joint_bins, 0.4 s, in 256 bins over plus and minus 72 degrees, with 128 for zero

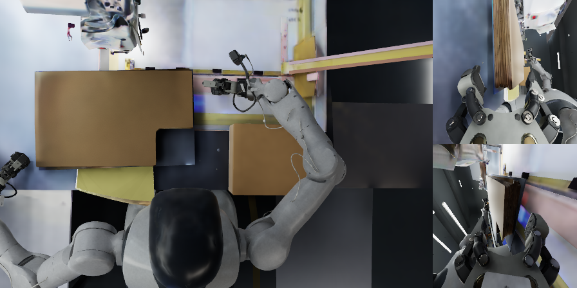R joints -157 52 130 -75 91 -27 45, 508 -86 92, 15 93 -34, 6 -35 -93, 86. L joints 122 -46 -140 -73 -45 -25 -87, 253 542 72, 74 -63 -23, -1 -36 93, 87. Camera 270 -10 1417, 2 -8 -100, 0 -100 8

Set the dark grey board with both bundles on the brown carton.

125 130 129 130 130 128 127 182 128 129 131 130 125 128 128 183
